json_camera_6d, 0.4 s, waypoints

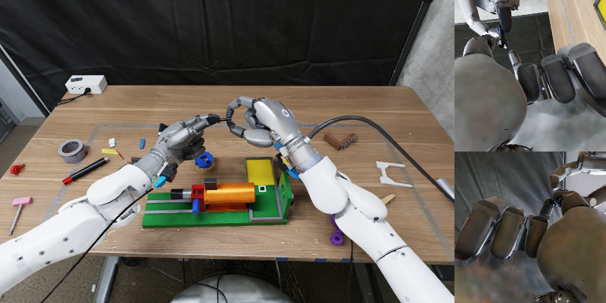R 1 -77 607, -83 0 56, -7 99 -10, 3, tips -49 -158 222, -49 -169 221, -27 -140 130, -8 -146 122, 9 -152 116. L -28 -75 610, 96 -26 -10, 5 -19 98, 26, tips -59 154 218, -60 190 218, -28 152 127, -8 158 118, 9 162 111. Camera 642, -2 -67 -74
{"right": {"position": [0.001, -0.077, 0.607], "rotation": [0.554, 0.117, 0.824, -0.068, 0.993, -0.096], "gripper": 0.003, "thumb": [-0.049, -0.158, 0.222], "index": [-0.049, -0.169, 0.221], "middle": [-0.027, -0.140, 0.130], "ring": [-0.008, -0.146, 0.122], "little": [0.009, -0.152, 0.116]}, "left": {"position": [-0.028, -0.075, 0.610], "rotation": [0.278, 0.946, 0.164, 0.053, -0.186, 0.981], "gripper": 0.026, "thumb": [-0.059, 0.154, 0.218], "index": [-0.060, 0.190, 0.218], "middle": [-0.028, 0.152, 0.127], "ring": [-0.008, 0.158, 0.118], "little": [0.009, 0.162, 0.111]}}

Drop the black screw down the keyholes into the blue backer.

{"right": {"position": [0.002, -0.076, 0.607], "rotation": [0.551, 0.115, 0.827, -0.067, 0.993, -0.094], "gripper": 0.000, "thumb": [-0.049, -0.158, 0.222], "index": [-0.049, -0.168, 0.221], "middle": [-0.027, -0.140, 0.130], "ring": [-0.008, -0.146, 0.122], "little": [0.009, -0.152, 0.116]}, "left": {"position": [-0.021, -0.076, 0.609], "rotation": [0.268, 0.949, 0.163, 0.056, -0.184, 0.981], "gripper": 0.026, "thumb": [-0.059, 0.154, 0.218], "index": [-0.060, 0.190, 0.218], "middle": [-0.028, 0.152, 0.127], "ring": [-0.009, 0.158, 0.118], "little": [0.009, 0.162, 0.111]}}
